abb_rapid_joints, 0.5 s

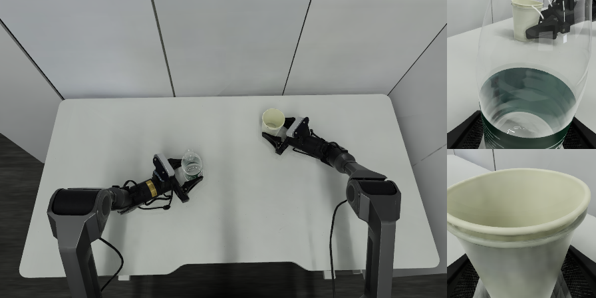R joints -1 153 -98 -71 -58 39, 569 -136 27, 56 80 -22, 81 -58 -2, 66. L joints -2 132 -50 60 -67 -12, 409 119 43, 51 -81 -28, -84 -54 3, 66. Camera 73 31 918, 42 -1 -91, 0 -100 1
T_ROB_R: MoveAbsJ [-1.2,153.5,-98.0,-70.7,-58.1,38.9], vmax, fine, tool0;
T_ROB_R: g_MoveTo 66.3;
T_ROB_L: MoveAbsJ [-1.8,132.3,-50.4,59.9,-67.0,-12.3], vmax, fine, tool0;
T_ROB_L: g_MoveTo 65.9;

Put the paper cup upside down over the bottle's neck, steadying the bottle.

T_ROB_R: MoveAbsJ [-0.9,153.5,-98.1,-70.0,-57.6,38.9], vmax, fine, tool0;
T_ROB_R: g_MoveTo 58.2;
T_ROB_L: MoveAbsJ [-2.2,132.3,-50.5,59.1,-67.0,-11.8], vmax, fine, tool0;
T_ROB_L: g_MoveTo 56.8;
